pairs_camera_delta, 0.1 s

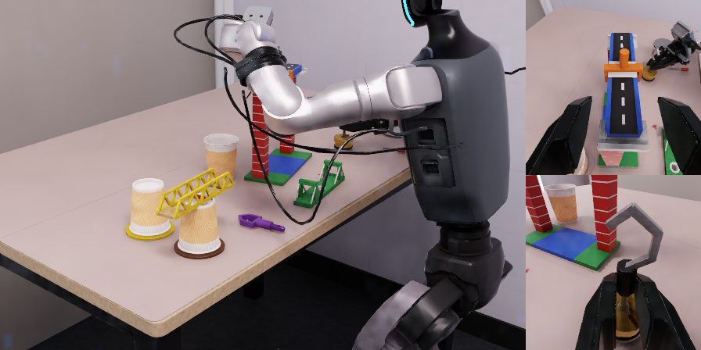R 180 -110 1646, -98 19 -3, -10 -37 92, 13. L 11 -211 1415, 33 8 94, 93 13 -34, 56. Camera 564, 1 -93 -37

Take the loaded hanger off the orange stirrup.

R: position x=+2 y=+8 z=+4 rotation rx=+0.0 ry=+0.4 rz=-0.3 grip=-13 | L: position x=+0 y=+0 z=+0 grip=+1
